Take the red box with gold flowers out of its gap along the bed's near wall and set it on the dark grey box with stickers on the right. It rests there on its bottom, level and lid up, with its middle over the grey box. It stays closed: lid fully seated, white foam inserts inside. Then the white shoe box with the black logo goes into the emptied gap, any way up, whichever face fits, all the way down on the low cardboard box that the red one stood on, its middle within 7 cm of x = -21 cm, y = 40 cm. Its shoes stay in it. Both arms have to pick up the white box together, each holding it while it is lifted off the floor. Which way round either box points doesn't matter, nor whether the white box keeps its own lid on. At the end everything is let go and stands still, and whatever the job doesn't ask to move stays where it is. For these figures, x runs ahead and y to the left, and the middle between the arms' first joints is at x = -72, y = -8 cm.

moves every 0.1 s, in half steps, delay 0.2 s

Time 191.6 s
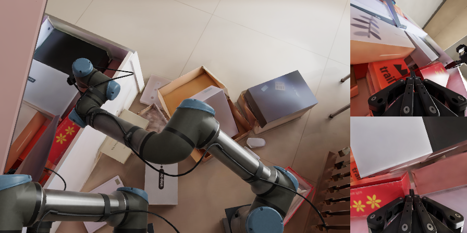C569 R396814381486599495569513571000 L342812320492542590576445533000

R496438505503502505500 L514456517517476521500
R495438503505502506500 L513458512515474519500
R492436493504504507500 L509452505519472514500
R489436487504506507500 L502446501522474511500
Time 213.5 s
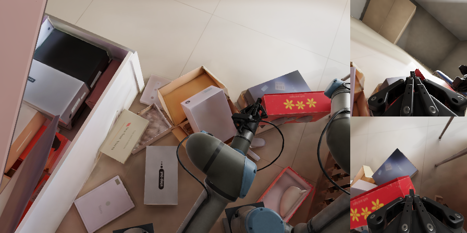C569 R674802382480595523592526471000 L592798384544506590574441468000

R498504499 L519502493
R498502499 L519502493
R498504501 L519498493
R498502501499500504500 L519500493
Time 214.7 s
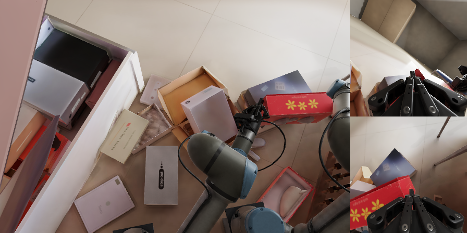C569 R676804381480595522591526469000 L595799384545507589573440468000

R493500502 L515500492
R493500502 L513498491
R493500502 L513498491
R493500502 L513498491
R493500502 L513498491
R493498502 L513498491
R493498502 L513498491
R493500502 L513498491
R493500502 L513498491
R493500502 L513498491
R493510502496500505500 L513514483496502499500
R493520504494502507500 L513532477492502500500
R490524520482504511500 L512544489476502497500
R486518535472504511500 L508542509464504494500
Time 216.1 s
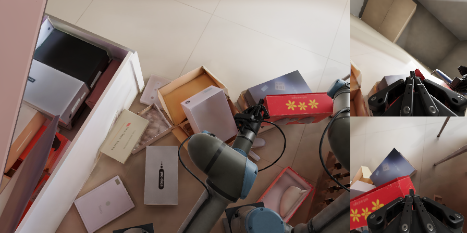C569 R677805381479595521591527469000 L595801383545508589573439469000

R484508554459502511500 L507524533447504489500
R481504557454502508500 L505512547441504489500
R478500569457504511500 L504510557434504489500
R478500575465504513500 L503510563436504490500
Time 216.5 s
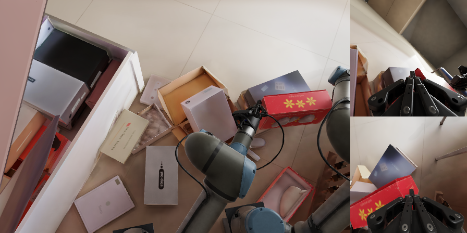C569 R676807389474597501589524461000 L594808388545531583570429488000

R476508585482506520500 L503516568441504489500
R476514589494506521500 L503520570447502489500
R476522591506506523500 L501528567455502489500
R476528591508504523500 L502532565459502490500
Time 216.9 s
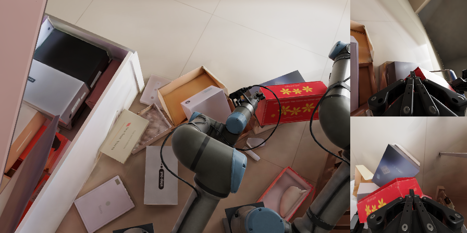C569 R674808403465593488585526454000 L593813401548558566566426516000

R474542588512504522500 L503546561461504491500
R476550585513504520500 L504552557460502493500
R478560575514504517500 L505558547465502492500
R481564567513504514500 L505560539467502492500
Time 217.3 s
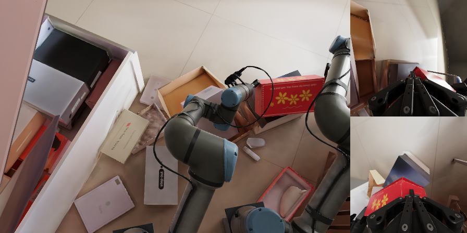C569 R671814419454589496579539454000 L591821413551570549562430535000

R482566555511504512500 L506562529471502492500
R482562547512502510500 L508560523473502494500
R484550535508502507500 L509546513481502494500
R486536525507500506500 L510532509487502496500
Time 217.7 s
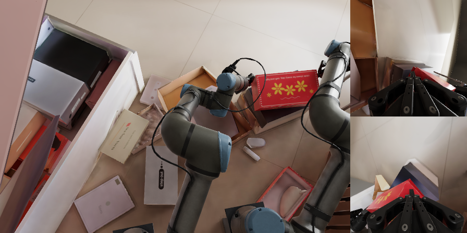C569 R670824428448586503576547455000 L590831419553576536560435547000

R488518513 L512512501495502496500
R490508507 L511502499
R489502501 L512494495
R491502502 L512494495
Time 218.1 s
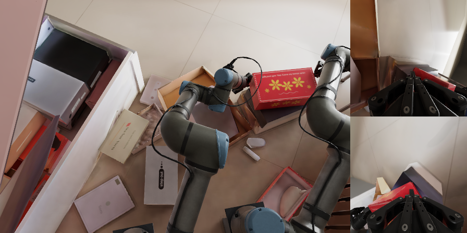C569 R669830432446584507574551456000 L590838421554578530559439552000

R491502502 L511494497
R491500502 L511494497
R491500502 L511494497
R491500502 L511494497
R501498502 L503498497
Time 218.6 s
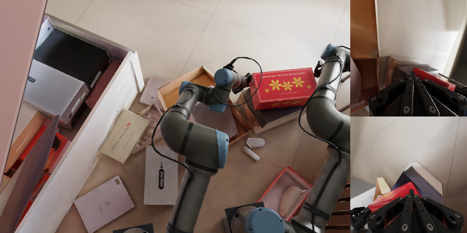C569 R669830432446584507574551456000 L590838421555578530559439552000

R512494503 L497500495
R516488503 L495496494
R518484501 L494488498
R515436500 L495448503
R512390501 L496420501
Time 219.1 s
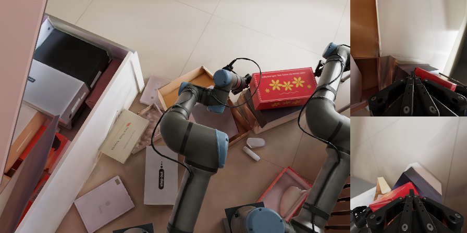C569 R671828433446584506574551456000 L589838421555578530559438552000

R478396475501504498500 L473428471498498501500
R472442473 L475464472
R436474446501508498500 L456486452496496501500
R419470441501508498500 L447484445496494501500
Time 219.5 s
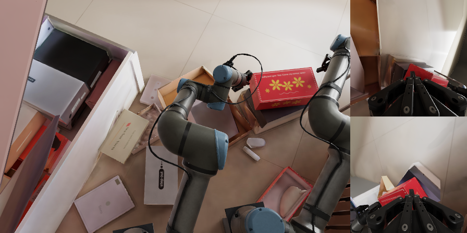C569 R669814429446584507573551455000 L585828417554579529559440553000

R389468416501510498500 L424482416492492500500
R385466415501510498500 L419480412492492500500
R378472411501512498500 L414484410492492500500
R373476407501514498500 L408486409493492502500
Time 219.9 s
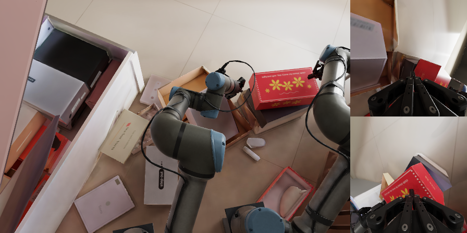C569 R652810417447584510571550451000 L574826404553580528557442558000

R369480406501514498500 L403490410493492502500
R367486405501514498500 L399494410491492502500
R365492407499512498500 L396500414491492502500
R364502409501512498500 L397504416492492500500
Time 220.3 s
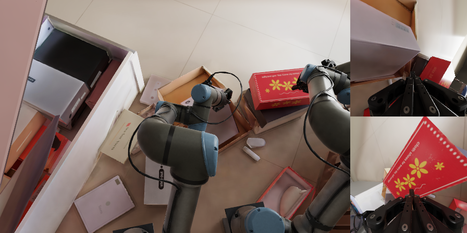C569 R632808402449585514568549446000 L559826390551582526555446563000

R364510411501512498500 L394508419492492500500
R362522414501514498500 L391512423492492500500
R361530418499514498500 L390518427491492502500
R362542425499514498500 L389524430491492502500
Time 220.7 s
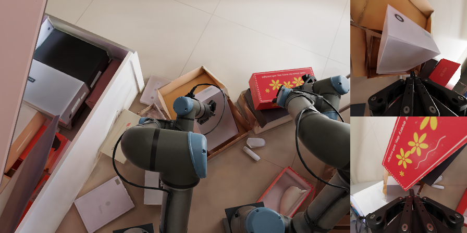C569 R607809385451586517564549440000 L540827374549584523552450570000

R361548426500514500500 L388528434491492502500
R362556431500514500500 L386534440491492502500
R363560433498514499500 L386538446491492502500
R364568438499512498500 L385544450489492501500
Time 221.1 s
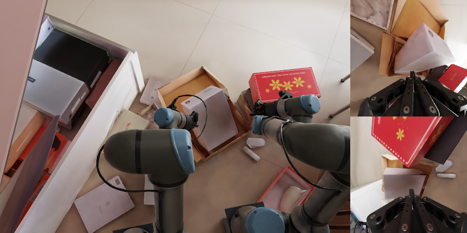C569 R582817371454586521559548435000 L519832361547586521549455575000

R365572440499512498500 L387546453489492501500
R365576442498512499500 L387552453489492501500
R365576442498514499500 L386554455491492502500
R368578445498512499500 L388556457491494502500
